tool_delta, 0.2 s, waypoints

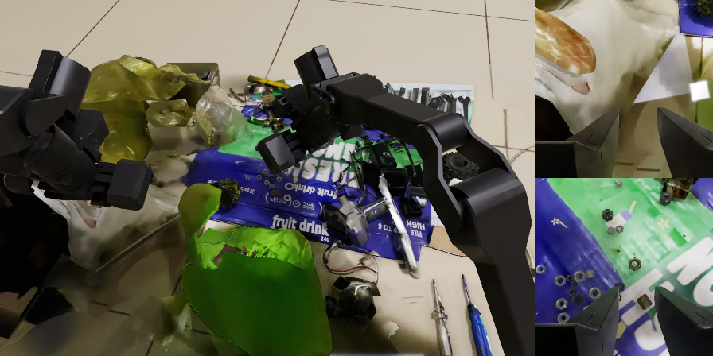R 39 642 666, -33 84 44, 81 1 59, 23. L -252 539 468, 7 93 36, 98 0 -20, 24. Camera 699, -1 73 68, 100 2 0

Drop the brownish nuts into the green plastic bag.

R506501510500501499501 L500501500499500501501
